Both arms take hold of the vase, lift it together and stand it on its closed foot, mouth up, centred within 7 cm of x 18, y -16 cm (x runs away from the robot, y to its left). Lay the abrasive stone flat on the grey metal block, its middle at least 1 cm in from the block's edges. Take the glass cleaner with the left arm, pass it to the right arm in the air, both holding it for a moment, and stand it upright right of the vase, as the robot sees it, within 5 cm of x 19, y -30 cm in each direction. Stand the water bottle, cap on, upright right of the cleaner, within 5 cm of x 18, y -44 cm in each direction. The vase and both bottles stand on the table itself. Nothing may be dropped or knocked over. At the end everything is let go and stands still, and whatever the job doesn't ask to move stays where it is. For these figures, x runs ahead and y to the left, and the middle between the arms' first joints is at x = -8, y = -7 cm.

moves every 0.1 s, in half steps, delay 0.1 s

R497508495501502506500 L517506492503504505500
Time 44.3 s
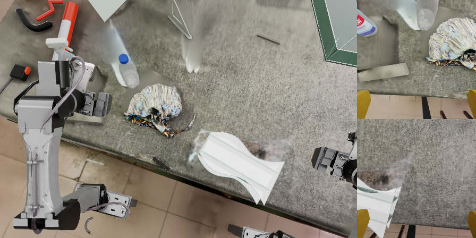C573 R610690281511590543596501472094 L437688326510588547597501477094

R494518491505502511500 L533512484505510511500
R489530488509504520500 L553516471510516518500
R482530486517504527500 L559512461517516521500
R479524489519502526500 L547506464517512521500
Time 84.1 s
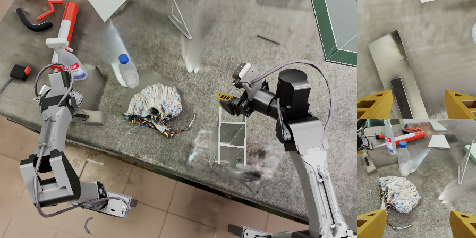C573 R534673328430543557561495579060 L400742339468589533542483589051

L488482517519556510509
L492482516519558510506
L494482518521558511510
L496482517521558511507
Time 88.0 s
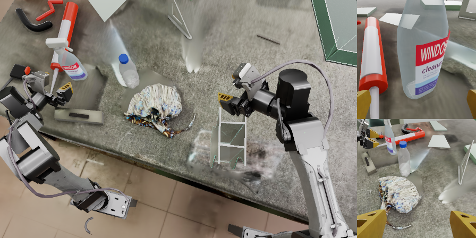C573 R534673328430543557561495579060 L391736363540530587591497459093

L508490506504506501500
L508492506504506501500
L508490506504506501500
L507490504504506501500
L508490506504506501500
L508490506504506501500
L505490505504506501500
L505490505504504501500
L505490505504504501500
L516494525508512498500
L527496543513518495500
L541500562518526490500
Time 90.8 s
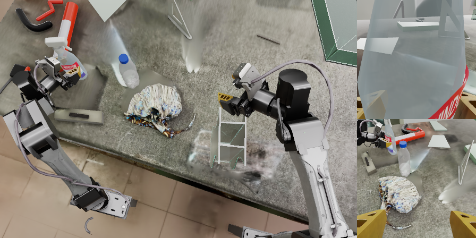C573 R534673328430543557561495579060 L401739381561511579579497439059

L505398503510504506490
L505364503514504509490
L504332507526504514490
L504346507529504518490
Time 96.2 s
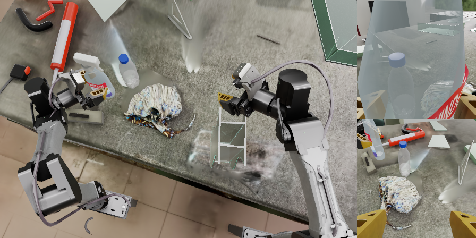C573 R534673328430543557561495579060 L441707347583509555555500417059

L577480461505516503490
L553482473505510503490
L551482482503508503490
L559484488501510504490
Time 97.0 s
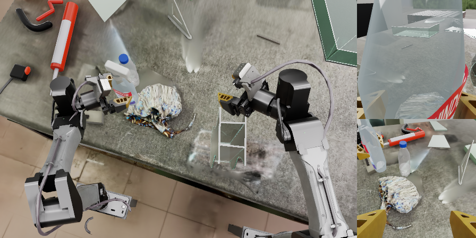C573 R534673328430543557561495579060 L463704339592510539539503408059

L577476504505516503490
L552474512507508503490
L553476522507508503490
L560480527505510503490
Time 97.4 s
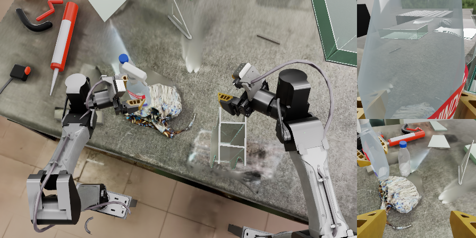C573 R534673328430543557561495579060 L475702337595511529529504404059

L578478527507514503490
L553480524507508503490
L555482524507508503490
L564484526507508503490
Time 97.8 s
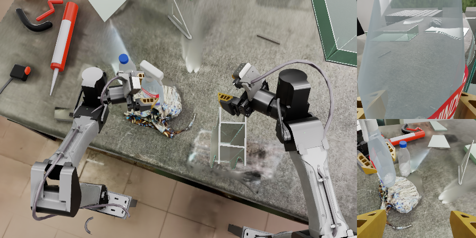C573 R534673328430543557561495579060 L486702338597512520520505402059

L582488524507512504490
L557490522505508503490
L555492522507506503490
L565494522509508504490
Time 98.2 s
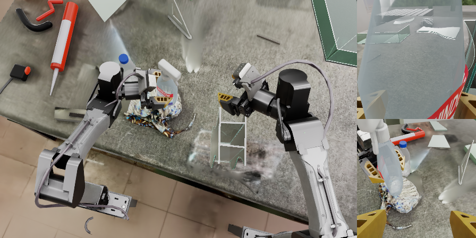C573 R534673328430543557561495579060 L496703338598514512512504401059

L582498517509512504490
L560494519509506502490
L558496517509506502490
L566496517509506502490
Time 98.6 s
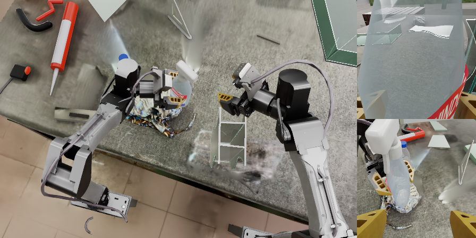C573 R534673328430543557561495579060 L507705338599515505504504400059

L584498515511510502490
L561498514509506502490
L553498516511504502490
L550494519510502500490
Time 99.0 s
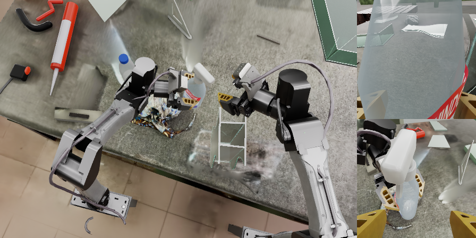C573 R534673328430543557561495579060 L518707337599517498497504400059

L554494518512504499490
L540478521514502497490
L523458527519498493490
L510460526517496494490
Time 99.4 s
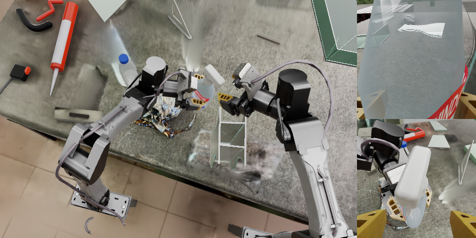C573 R534673328430543557561495579060 L525708337598517495494505400059

L507476519511496495490
L503492514506498499490
L503500512
L500508510500498502490
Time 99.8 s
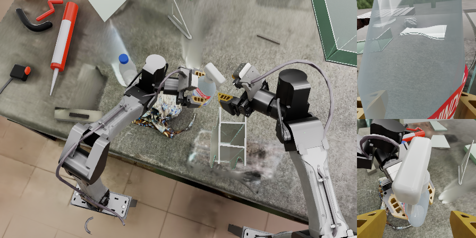C573 R534673328430543557561495579060 L525706338599516496494508401059

L500506510
L500506510
L502506510
L502506510
L500506510
L500506510
L500506510
L502506510
L502506510
L502504510
L500504510
L500504510
L502504510
R486508511 L502504510
R475516523500502502500 L500502510
R461526534 L500504510
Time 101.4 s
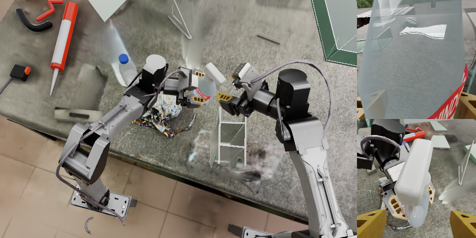C573 R532673329429542557560494580060 L525706338599516496494508400059

R462536538496506501500 L502502510
R468538536494508501500 L502502510
R480530529494508501500 L502502510
R485524524496508501500 L500502510
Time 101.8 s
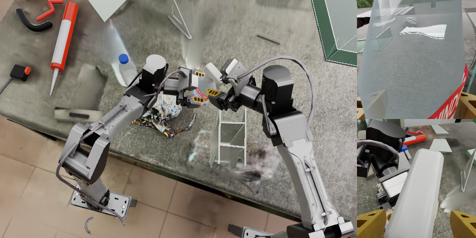C573 R526677334429541557560495579060 L525706338599516496494508400059

R487520524496508501500 L502502510
R487522522496506499500 L502502510
R489522521496506499500 L500498510
R489514521 L500498510
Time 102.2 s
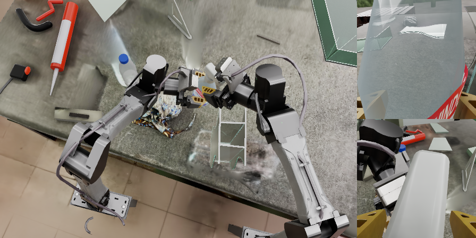C573 R524680336429542557561496579060 L525707338598517495494507400059

R492502516 L500498508
R492500516 L500496508
R490498517502506501500 L500496508
R492496516502506501500 L500496508
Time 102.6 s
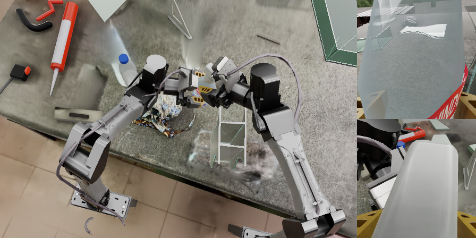C573 R522682338430543557562497578060 L525707338598517495494507400059

R495496514 L500496508
R498494511 L500496508
R498492511502504501460 L500496508
R498492511504504501460 L502496508
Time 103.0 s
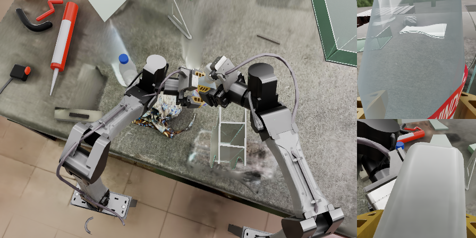C573 R521682338430543558563497578050 L525707338598517496494507400059

R498492511504502501460 L502494508
R497494507502502501473 L502496508
R497494507502502501474 L502496508
R497494507502500501474 L502496508
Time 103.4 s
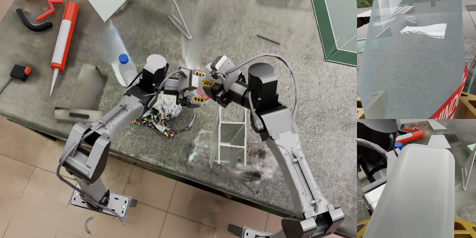C573 R522682339431542559563496577026 L525707339598517496494508401059

R497494505502500501475 L501496506
R495494505 L499496506
R495494505 L499496506
R495494505 L501496506
R497494505 L501496506
R495494505 L501496506
R497494505 L499496506
R497494505 L499496506
R497494505 L501496506
R497494505 L501496506
R497494505 L501496506
R497494505 L501496506
R497494505 L501496504
R499494502 L501498504
R499496502
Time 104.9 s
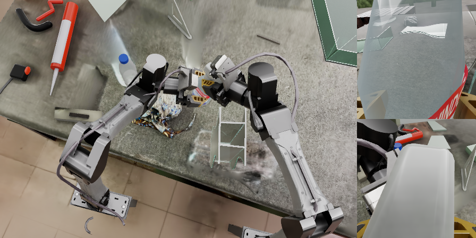C573 R521682339431542559563496577026 L525707339598517496494509401058

R499496502
R498494500
R498496500 L502496501
R498494500
R498496500
R498496500
R498496500
R498496500
R498496500
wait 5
L501502498500500500536
L501502498500500500536
